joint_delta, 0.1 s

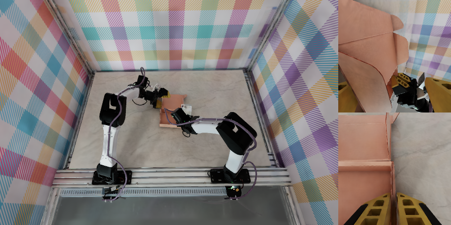R joints 45 102 50 -6 28 41, 332 -85 36, 65 -1 -76, -5 -100 -3, 6. L joints -16 135 98 -27 65 -32, 440 24 74, -8 -92 -39, 5 -39 92, 89. Camera -162 0 963, 50 0 -86, -1 -100 -1

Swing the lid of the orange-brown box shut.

R499500506495499499494 L502498498506505500501
